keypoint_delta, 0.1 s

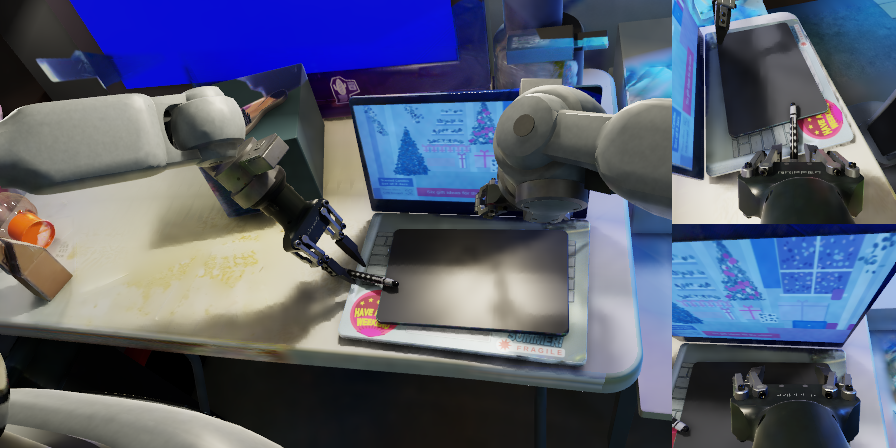R 86 617 521, -1 88 48, 97 12 -20, 70. L -153 660 509, 48 83 -27, -50 1 -87, 32. Camera 690, -20 72 66, 96 27 0

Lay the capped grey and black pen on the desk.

R500500500504500499495499501 L502504499498500496502500504
